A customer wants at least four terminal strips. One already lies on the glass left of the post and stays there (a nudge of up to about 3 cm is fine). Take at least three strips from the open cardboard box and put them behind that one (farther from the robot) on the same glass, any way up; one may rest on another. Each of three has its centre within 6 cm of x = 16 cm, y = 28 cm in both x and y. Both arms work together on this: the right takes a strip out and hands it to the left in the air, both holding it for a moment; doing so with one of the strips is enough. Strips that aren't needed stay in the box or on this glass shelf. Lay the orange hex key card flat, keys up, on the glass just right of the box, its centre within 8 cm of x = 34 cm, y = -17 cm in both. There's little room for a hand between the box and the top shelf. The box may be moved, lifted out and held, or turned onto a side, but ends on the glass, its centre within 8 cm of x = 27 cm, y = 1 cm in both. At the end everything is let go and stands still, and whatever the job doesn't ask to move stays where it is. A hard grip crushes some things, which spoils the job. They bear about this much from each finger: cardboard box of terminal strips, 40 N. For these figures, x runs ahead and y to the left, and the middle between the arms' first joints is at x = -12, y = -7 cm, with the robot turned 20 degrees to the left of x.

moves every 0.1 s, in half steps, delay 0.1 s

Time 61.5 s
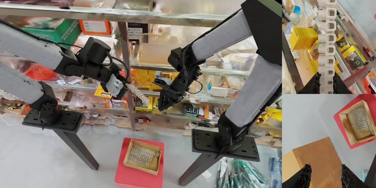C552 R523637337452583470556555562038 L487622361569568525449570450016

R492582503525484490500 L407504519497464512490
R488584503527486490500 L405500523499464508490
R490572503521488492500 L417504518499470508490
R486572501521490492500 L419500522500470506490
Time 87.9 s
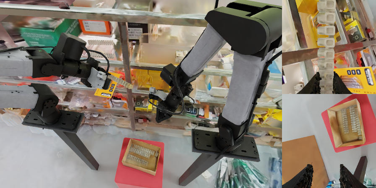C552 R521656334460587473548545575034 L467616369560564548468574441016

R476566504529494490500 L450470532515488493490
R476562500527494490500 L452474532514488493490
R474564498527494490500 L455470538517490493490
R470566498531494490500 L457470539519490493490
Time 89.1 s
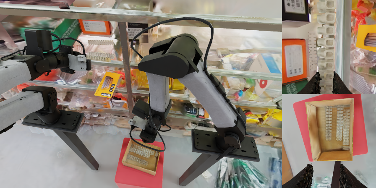C552 R507687327480598495537513592034 L440609388541549577494586449016

R469552490521490492500 L465480537516492499490
R478554498518494495500 L488474525516502501490
R482562503516496497500 L501470516518506501490
R482576499516494497500 L505472512516508501490
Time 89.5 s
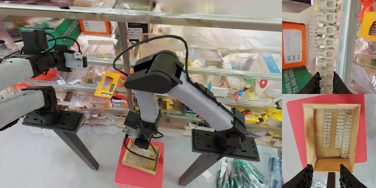C552 R501698324483599499531506595034 L436610391536548580498586449016

R490560495514494497500 L503476510514506501490
R494548496512496499500 L503476510514506501490
R496542504510500501500 L501478510512506501490
R498542506508502501500 L501482508510504501490
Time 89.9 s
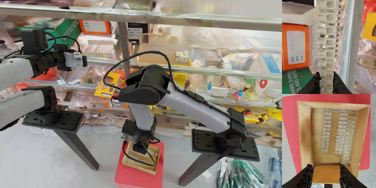C552 R500707323485599501528503596034 L436608392537545581497588452016

R504538504506500500500 L502488504508504501490
R504530504506500500500 L502492502
R502524504506500500500
R502520504506500500500
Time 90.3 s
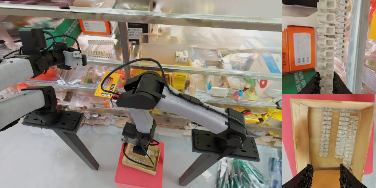C552 R500713322486599501528503596034 L436607392539542582496589456016

R504520502506500500500
R506520502506500500500
R508520501506500500500
R506516502506500500500
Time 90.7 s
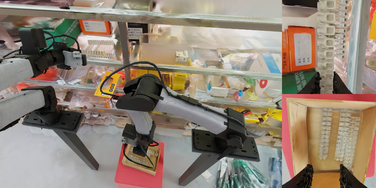C552 R501716322486599501528503596034 L436607392539542582496590456016

R504510502506500500500
R502504502506500500500
R502502502506500500500
R504502502506500500500
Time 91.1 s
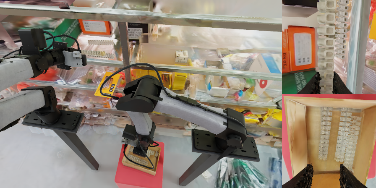C552 R500717322486599501528503596034 L436607392539542582496590456016

R506502502506500500500
R506502502506500500500
R508502499
R510502499
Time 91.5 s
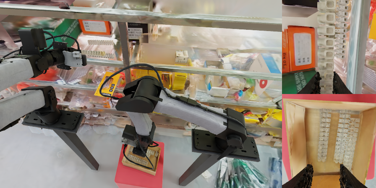C552 R500717323485599503528501596034 L436607392539542582496589456016

R510502499
R506502500
R506502498
R506500498
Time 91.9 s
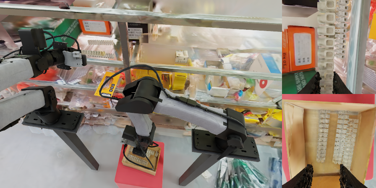C552 R500717323485599504528500596034 L436607392539542582496589456016

R504500498
hold
hold
hold
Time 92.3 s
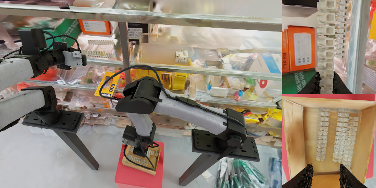C552 R501717323486599504528500596034 L436607392539542582496589456016

R513522489498504496500 L497496516504496500490
R528546478497510492500 L496492530510494499490
R542564467495514486500 L493484545516492501490
R534574471497516488500 L494478553520490500490
R516574479497516492500 L494468559526490498490
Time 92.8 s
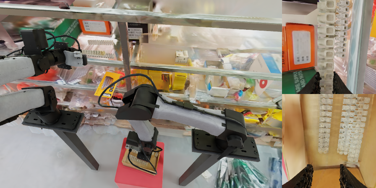C552 R509726318493600502532501595034 L435609396536542583497590456016

R505562490500514494500 L498462554526492498490
R492566497500508498500 L498468556524492498490
R482570503 L500474558522492498490
R484554505 L502472548520492498490
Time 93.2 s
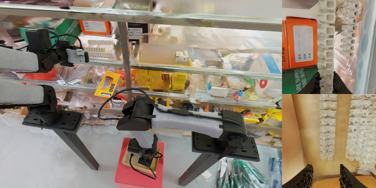C552 R507738316492600502537501593034 L434610402533539586498591459016

R496528502 L500472552522492498490
R504506502 L501470560524490496490
R506502502 L501488572516492497490
L504494580514492497490
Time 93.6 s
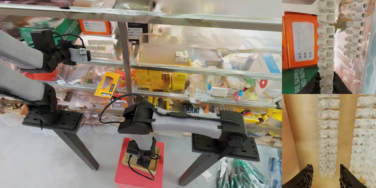C552 R507742316492600502537501593034 L434615407531540586499591458016

L503472570518494499490
L507464568518496499490
L508474558512496497490
R504500502 L510492553506498498490
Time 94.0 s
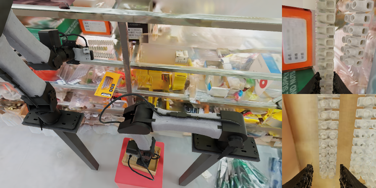C552 R507742316494600502537501593034 L434617416529540587500591458016

R504500500 L509496541
L509494537504498498490
L511488537506498498490
L511488539506500498490
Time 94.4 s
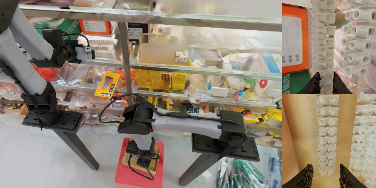C552 R507742316495600502537500593034 L434620418529542586500590456016

L511492537
L511494535504500498490
L511492535
L511490533504500498490
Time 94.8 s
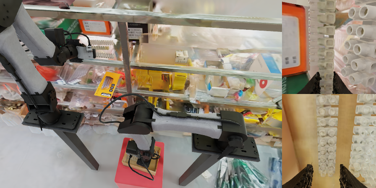C552 R507742316495600502537500593034 L434621421529543585500589455016

L512490527
L512488523
L511492517
L511492517
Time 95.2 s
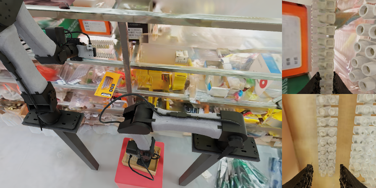C552 R507742316495600502537500593034 L434621422529543586500590455016

L511492517
L511492517
L507494514
L503496508
L500498504
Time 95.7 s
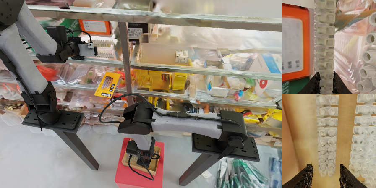C552 R507742316495600502537500593034 L435620424530542586501590456016

L500496504
L500496504
L500494504
L500496502
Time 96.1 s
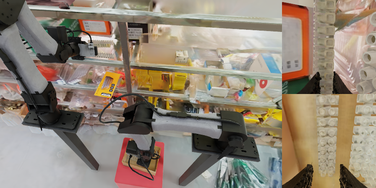C552 R507742316495600502537500593034 L435620424529542586501590456016

L500496502
hold
hold
hold
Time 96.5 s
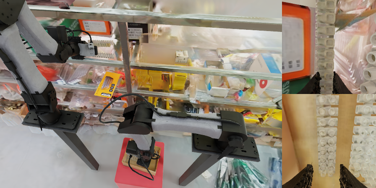C552 R507742316495600502537500593034 L435620424529541586501590456016

hold
R496512502 L488498497502500500514
R496526504 L474496496502502500511
R498534504 L474496472502502500508
R514534501 L476500446
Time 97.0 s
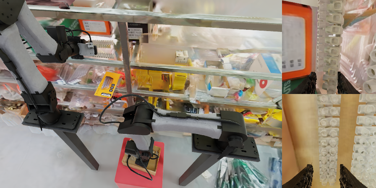C552 R504744317492600502537501593034 L433619425528540587502590457027

R524524498 L493500414496508502500
R524514496 L502494400494512502500
R520506498 L506494421492510503500
R518506499 L507510427484512501500
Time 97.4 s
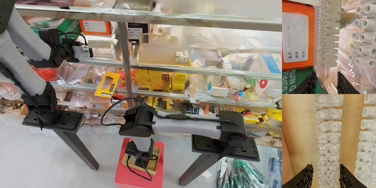C552 R504747317492600502537501593034 L432614415530537588502592461027

R518506499 L506526425476512502500
R520506498 L506532417470514502500
R520504498 L508530415470514502500
R516504497 L510536415468514502500
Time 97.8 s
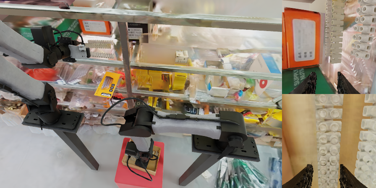C552 R505747317493600502537501593034 L433609408533538587500592460027

R510502497 L511542413466516501500
R506500500 L512544415464514501500
L510544421466514501500
L511542431470514500500
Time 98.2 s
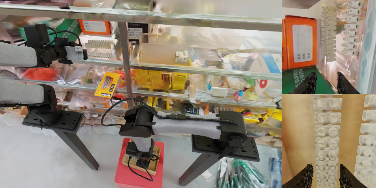C552 R506747317495600502537500593034 L434609400536545582497588453027

L506536447474510500500
L507524457482510501500
L505512465486508501500
L504500470492508501500
